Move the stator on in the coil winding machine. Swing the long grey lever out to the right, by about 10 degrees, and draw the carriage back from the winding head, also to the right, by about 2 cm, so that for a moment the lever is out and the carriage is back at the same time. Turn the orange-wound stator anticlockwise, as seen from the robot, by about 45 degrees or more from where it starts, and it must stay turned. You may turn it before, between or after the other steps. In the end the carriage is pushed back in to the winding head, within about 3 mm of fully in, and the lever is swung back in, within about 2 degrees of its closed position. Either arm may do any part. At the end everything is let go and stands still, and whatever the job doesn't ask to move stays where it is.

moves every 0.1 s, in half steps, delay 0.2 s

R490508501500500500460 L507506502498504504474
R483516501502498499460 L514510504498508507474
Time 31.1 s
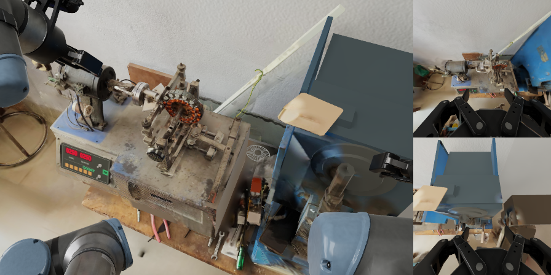C553 R589639332520589542591498459087 L435636399521587544591499459088

R473522502502498499460 L519516507495512509474
R467526501 L522520508496514511490
R464530501503498500464 L525520508495516512484
R463530502503498500480 L526520509495516512500
R463530502503498500491 L526520509495516512500
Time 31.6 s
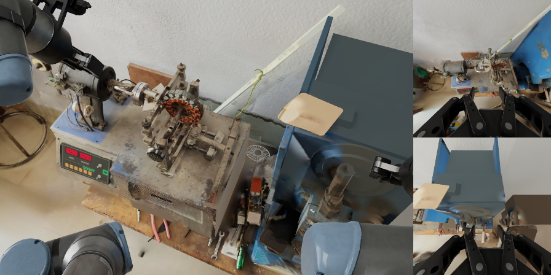C553 R586642332520588542592498460048 L437638399519589542589502455062

R463530502504498499491 L526520509496516514500
R463532502 L528520508496516514500
R463532502 L529520510496516514500
R463532502503498500500 L529520510496518514500
R463532502503496500500 L527520511495518512500
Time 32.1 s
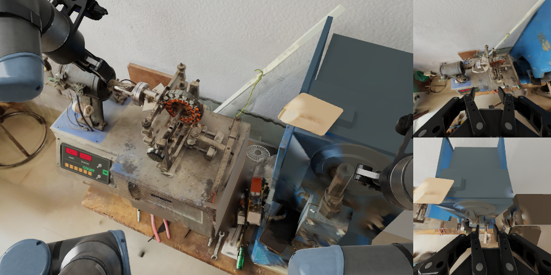C553 R580647332520588544592499461038 L441642400517591538585506447062

R463530502 L526520509495518512500
R463530502 L526520509495518512500
R463530502503498497500 L526520509496516514500
R463532502 L526520509494516515500
R463532502503498497500 L529522510494516515500
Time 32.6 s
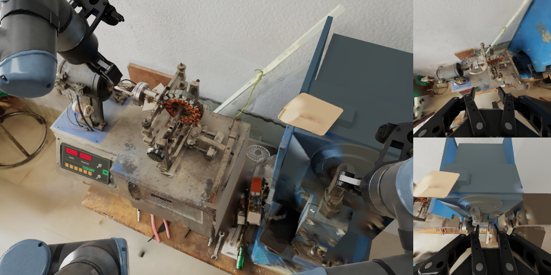C553 R575651332519587545593499462038 L445645402514593534579510440062

R463532502 L529520510494516515500
R463532502503496500500 L529520510496518514500
R463532502 L526520509496518514500
R463532502 L526520509495518512500
R463532502503498500500 L526520509495518512500
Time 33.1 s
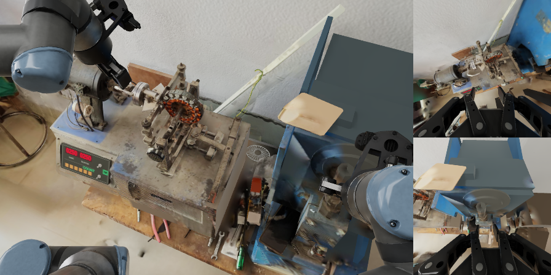C553 R569656333519586546593499463038 L449648403509595530573514433062

R463532502504498499500 L526520509495516512500
R464532501 L527520511496516514500
R463532502 L527520511496516514500
R464532504503498497500 L527520511496518514500
R464532504 L529520510496518514500
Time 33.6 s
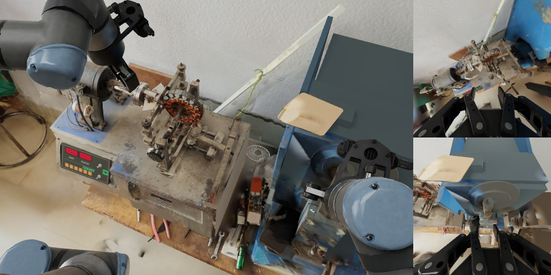C553 R563661333519586548593500464038 L453652404505596527566517426062

R464532504502496499500 L529520510496518514500
R463532505 L529522510495518512500
R464532504503496500500 L526520509495516512500
R464532507 L526520509493516514500
R464532507 L526520509494516515500
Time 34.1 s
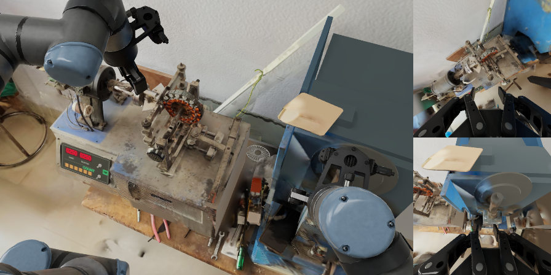C553 R557666334518585549594499466038 L458655406501597524557519420062

R464532507504498499500 L526520509494516515500
R464532507 L528522508496518514500
R465534508 L529522510496518514500
R465532508503496497500 L529522510495518512500
R464532509 L527520511495518512500
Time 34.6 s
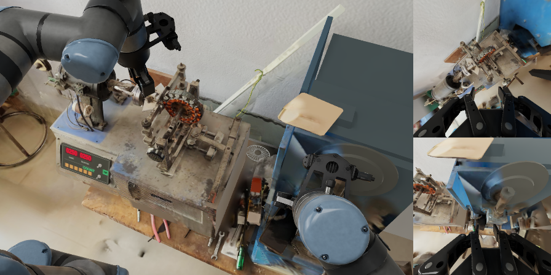C553 R552671335518584551594500467038 L462658407496598521549520415062

R465532511 L527520511495518512500
R465532511503498500500 L526520509495516512500
R465532511 L526520509494516515500
R465534511503498500500 L528522508494516515500
R465534511 L528520508494516515500
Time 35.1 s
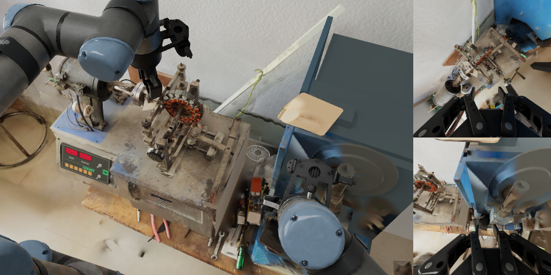C553 R547676336518584552595500468038 L466661408491598519540521411062

R465534514504496499500 L528522508496518514500
R465534514 L527520511495518512500
R466532515 L527520511495518512500
R466532515 L527520511495518512500
R466532515502498499500 L527522511493518514500
